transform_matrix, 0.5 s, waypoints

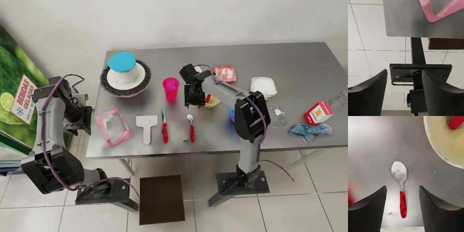R 364 -117 95, 35 -2 -94, -7 -100 0, 47. L 201 371 180, 13 0 -99, 2 -100 0, 50. Camera -169 12 890, 51 -3 -86, -6 -100 0
right matrix: 0.935 -0.071 0.347 0.364 -0.067 -0.997 -0.025 -0.117 0.347 0.000 -0.938 0.095; gripper: 0.047
left matrix: 0.992 0.015 0.128 0.201 0.015 -1.000 0.000 0.371 0.128 0.001 -0.992 0.180; gripper: 0.050

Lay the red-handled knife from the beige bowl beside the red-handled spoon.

right matrix: 0.717 -0.425 0.552 0.417 -0.320 -0.905 -0.281 -0.177 0.619 0.024 -0.785 0.134
left matrix: 0.992 0.015 0.127 0.201 0.015 -1.000 -0.001 0.371 0.127 0.003 -0.992 0.179
